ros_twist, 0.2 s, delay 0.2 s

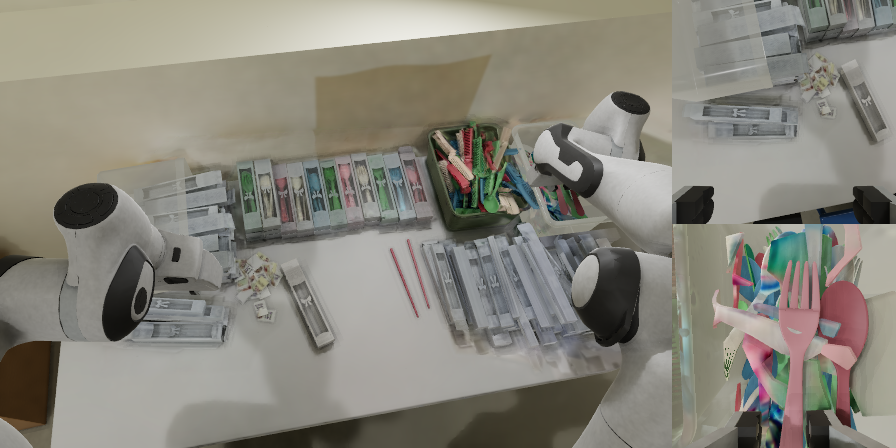R 680 -500 137, 0 1 -100, 17 -99 -1, 25. L 334 301 314, 1 -3 -100, 2 -100 3, 78. Camera 71 30 1062, 47 -1 -88, 3 -100 2

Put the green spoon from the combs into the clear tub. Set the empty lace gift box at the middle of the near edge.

right_twist: {linear: {x: -0.053, y: 0.155, z: 0.131}, angular: {x: 0.01, y: 0.00, z: -0.03}}
right_gripper: {position: 0.027}
left_twist: {linear: {x: 0.066, y: -0.193, z: -0.169}, angular: {x: 0.02, y: 0.02, z: 0.40}}
left_gripper: {position: 0.061}
